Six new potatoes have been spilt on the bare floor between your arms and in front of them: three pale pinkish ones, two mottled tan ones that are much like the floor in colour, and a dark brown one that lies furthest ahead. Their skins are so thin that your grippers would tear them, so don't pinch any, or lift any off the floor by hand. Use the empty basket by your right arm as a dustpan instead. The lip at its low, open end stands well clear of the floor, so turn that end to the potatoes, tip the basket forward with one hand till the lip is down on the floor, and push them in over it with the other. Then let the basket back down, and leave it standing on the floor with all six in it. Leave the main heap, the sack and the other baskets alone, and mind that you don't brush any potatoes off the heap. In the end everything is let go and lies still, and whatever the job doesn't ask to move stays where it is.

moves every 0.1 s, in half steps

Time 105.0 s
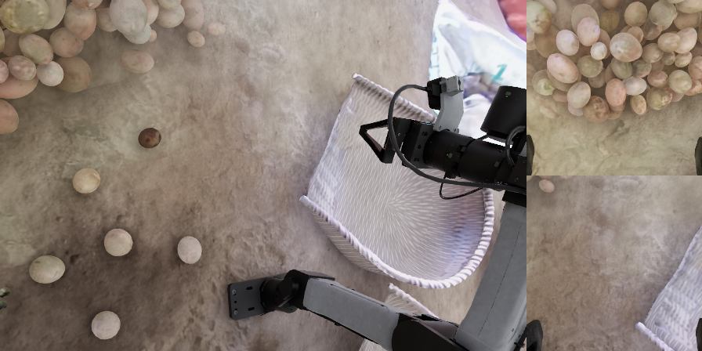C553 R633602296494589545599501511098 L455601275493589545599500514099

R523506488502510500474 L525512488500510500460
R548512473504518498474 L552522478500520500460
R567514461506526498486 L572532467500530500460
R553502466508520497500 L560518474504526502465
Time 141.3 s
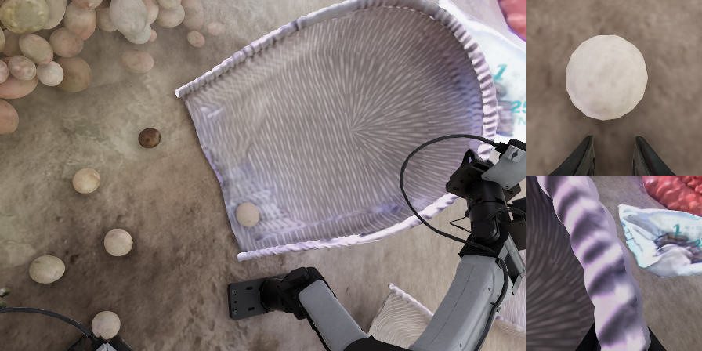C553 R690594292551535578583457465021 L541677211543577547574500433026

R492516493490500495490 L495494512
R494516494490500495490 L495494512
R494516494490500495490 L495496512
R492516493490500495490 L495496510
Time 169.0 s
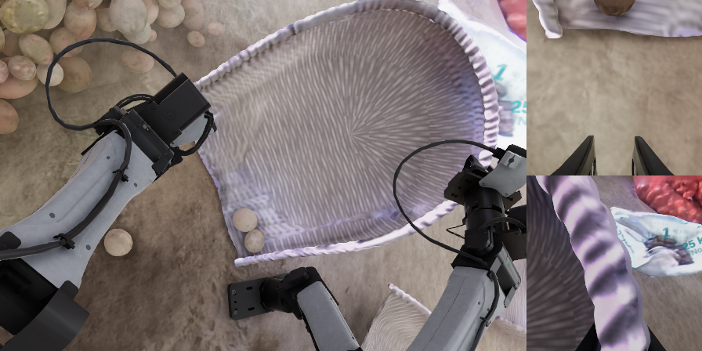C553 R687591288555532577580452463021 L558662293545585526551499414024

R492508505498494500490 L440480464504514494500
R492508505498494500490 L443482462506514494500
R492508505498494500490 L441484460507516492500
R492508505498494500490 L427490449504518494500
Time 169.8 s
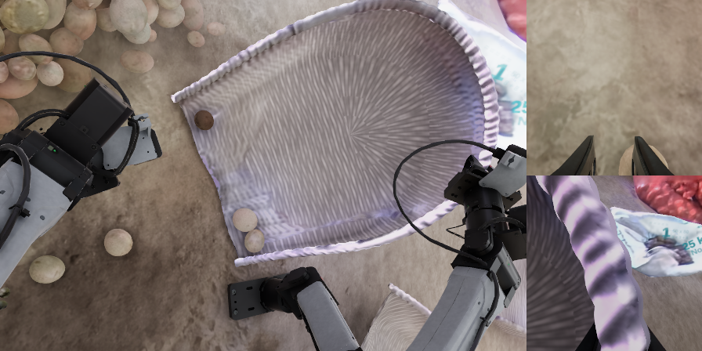C553 R687591288555532577580452463021 L537663283549584522540500408024

R492508505498494500490 L439496452500516498500
R492508505498494500490 L439498448500518498500
R492508505498494500490 L436502441498520498500
R492508505498494500490 L423506430496520498500
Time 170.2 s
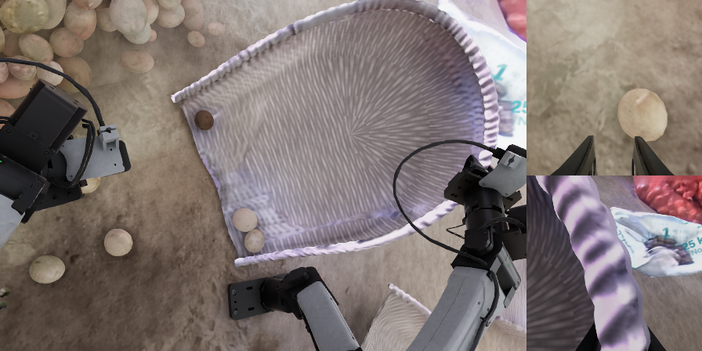C553 R687591288555532577580452463021 L527663278551584520535502406024

R492508505498494500490 L438504440496518498500
R492508505498494500490 L467528452496514498500
R492508505498494500490 L491548463496512498500
R492508505498494500490 L498558470494508498500
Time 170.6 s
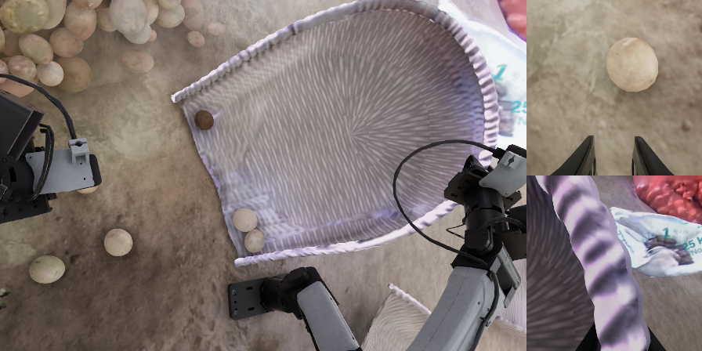C553 R687591288555532577580452463021 L520667273551584518531501405024

R492508505498494500490 L509554481496506498500
R492508505498494500490 L517540491
R492508505498494500490 L521528493
R492508505498494500490 L521520493
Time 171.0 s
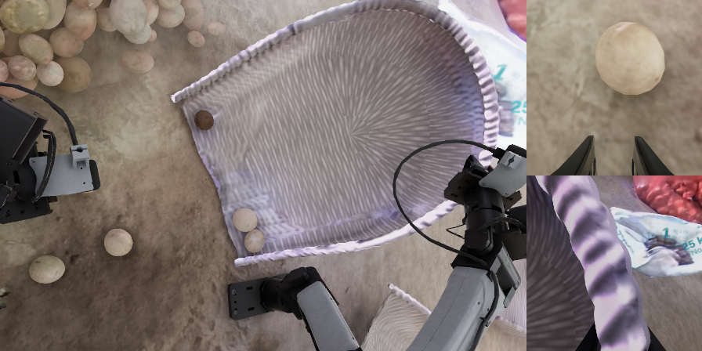C553 R687591288555532577579452463021 L522674274552584517528502404024

R492508505498494500490 L519516491
R492508505498494500490 L517516489494498498500
R492508505498494500490 L515514489494496500500
R492508505498494500490 L513514491494496500500
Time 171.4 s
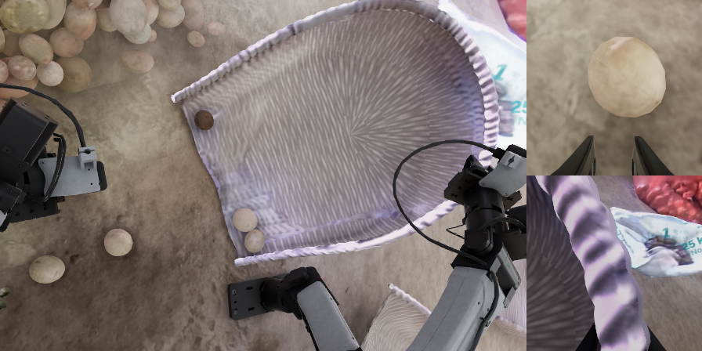C553 R687591288555532577579452463021 L525676274553583516527501404024

R492508505498494500490 L513510493
R492508505498494500490 L506508494
R492508505498494500490 L502504494
R492508505498494500490 L498502496
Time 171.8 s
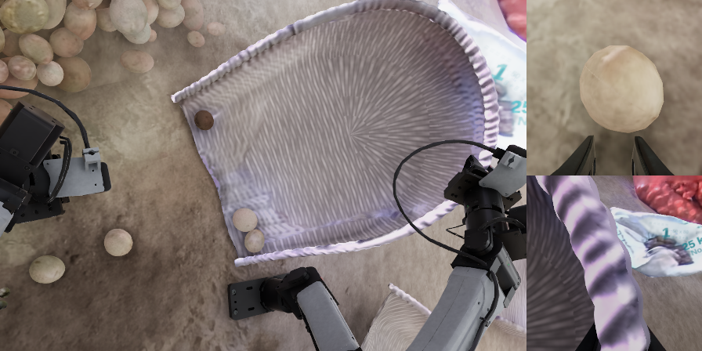C553 R687591288555532577579452463021 L527677274554583516527501404024

R492508505498494500490 L498502494
R492508505498494500490 L498502494
R492508505498494500490 L497502492
R492508505498494500490 L496502494
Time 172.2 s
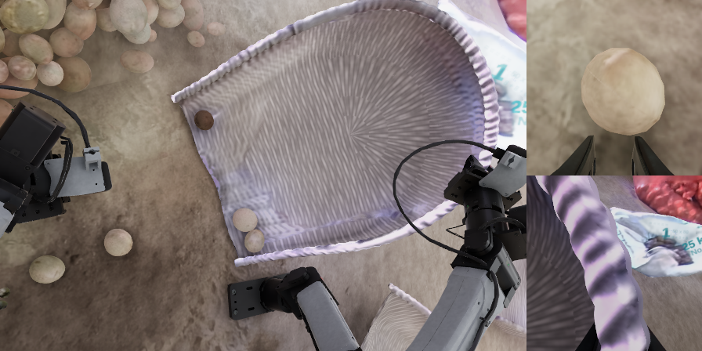C553 R687591288555532577579452463021 L527677274554583516528500404024

R492508505498494500490 L496502494
R492508505498494500490 L496502494
R492508505498494500490 L496502494
R492508505498494500490 L496502494
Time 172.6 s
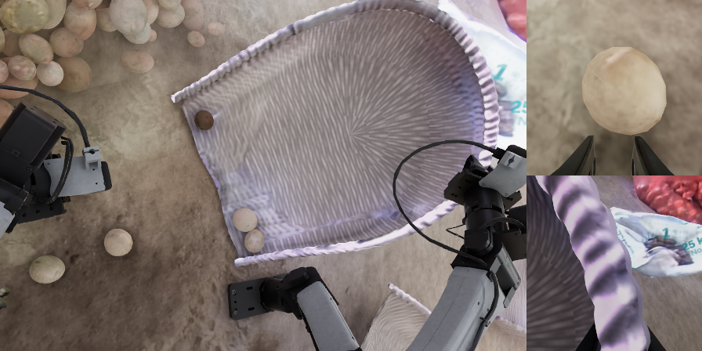C553 R687591288555532577579452463021 L527677274553583516529500404024

R492508505498494500490 L496502494
R492508505498494500490 L498500494
R492508505498494500490 L498500496
R492508505498494500490
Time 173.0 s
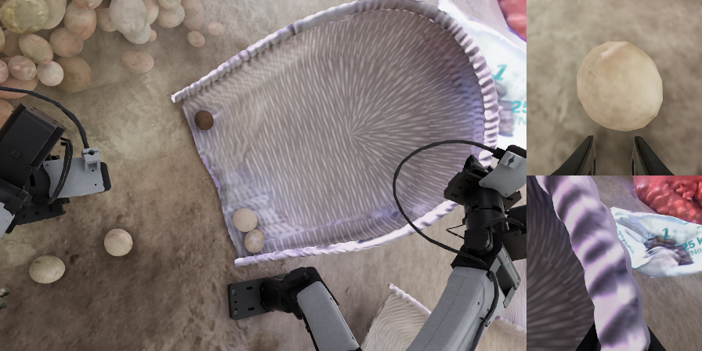C553 R687591288555532577579452463021 L527677273553584515529499404024

R492508505498494500490
R492508505498494500490
R492508505498494500490
R492508505498494502490 L514496501502490498500
R492508505498494500490 L528498502502482498500
R492508505498494500490 L543498511504482496500
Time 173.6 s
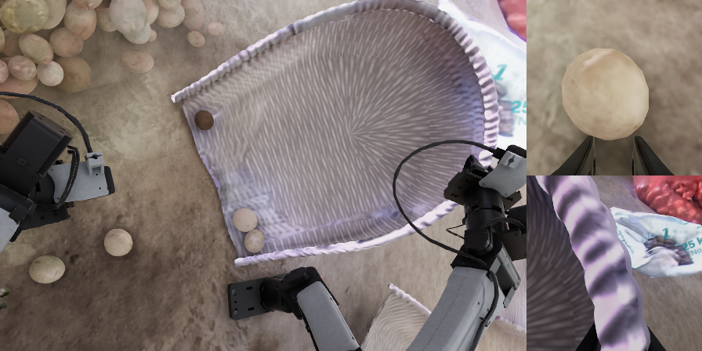C553 R686591288555532577579452463021 L529677272552584516531499405025

R492508505498494500490 L548498523504484496500
R492508505498494500490 L554498536504488494500
R492508505498494500490 L563500542504490494500
R492508505498494502490 L571498549507492492500
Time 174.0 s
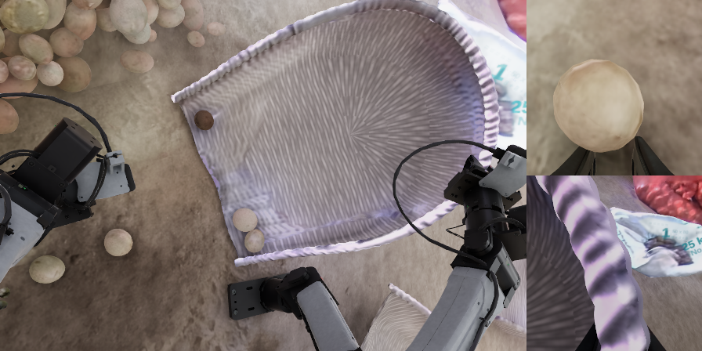C553 R686591288555532577579452463021 L537677274552583519535499406025

R492508505498494502490 L573500545507492492500
R492508505498494500490 L571500545507492490500
R492508505498494500490 L571502545505492492500
R492508505498494502490 L571500547505492490500
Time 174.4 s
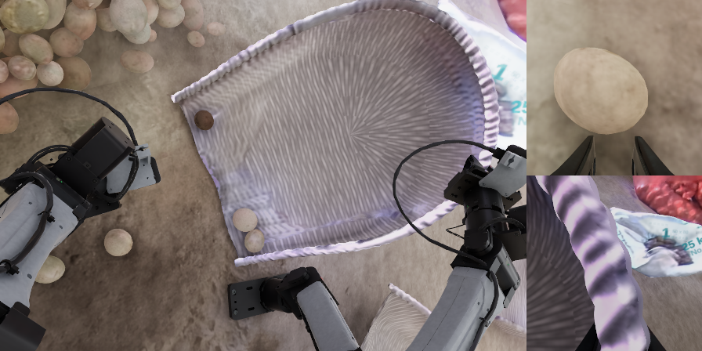C553 R686591288555532577579452463021 L547677278554581521537500407025

R492508505498494500490 L571502545505492492500
R492508505498494500490 L571502545505492492500
R492508505498494502490 L573506543505492492500
R492508505498494502490 L573504545507492492500
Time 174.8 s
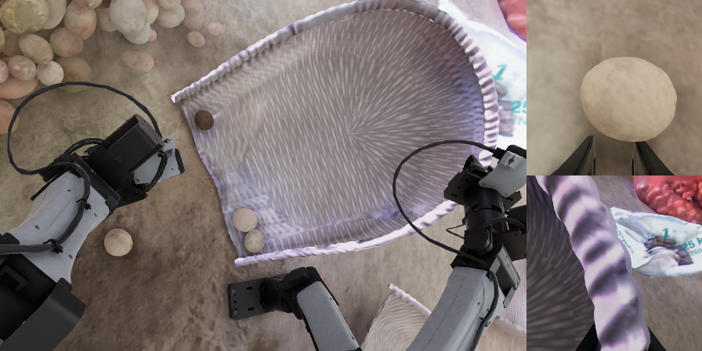C553 R686591288555532577579452463021 L557677283556579523539500408025

R492510505498494502490 L569506543505490492500
R492508505498494500490 L569504543507490492500
R492508505498494500490 L563506542505492492500
R492508505498494500490 L548504535504492494500
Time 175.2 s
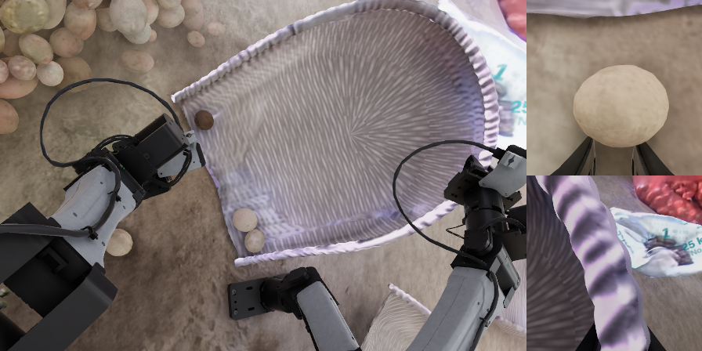C553 R686591288555532577579452463021 L567677287558577526541500409025

R492508505498494502490 L542506533504494496500
R492508505498494502490 L538506531504494496500
R492510505496494502490 L540506531504496496500
R492508505498494500490 L528508524504496496500
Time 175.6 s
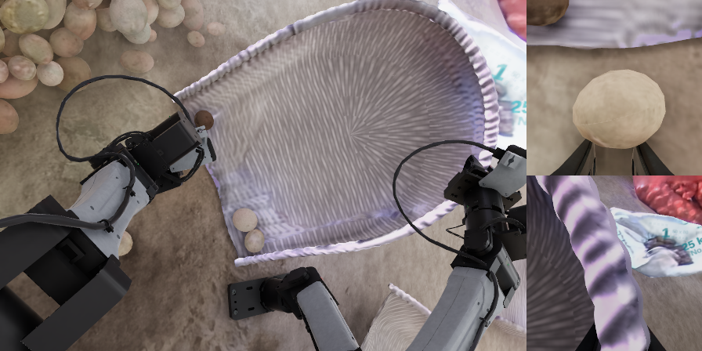C553 R686591288555532577579452463021 L571677289559576527542500409025

R492508505498494502490 L525510522
R492510505498494502490 L523510520
R492508505498494502490 L529510522
R492508505498494502490 L529508522
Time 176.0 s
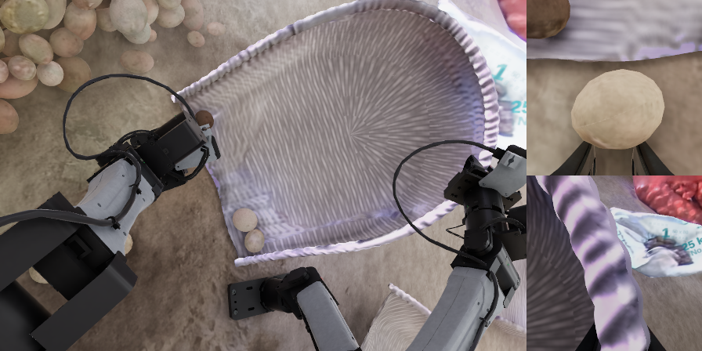C553 R686591288555532577579452463021 L574677291559576528543500410025

R492508505498494502490 L529510522
R492508505498494500490 L523512518502496498500
R492508505498494502490 L517512513
R492508505498494502490 L513514511
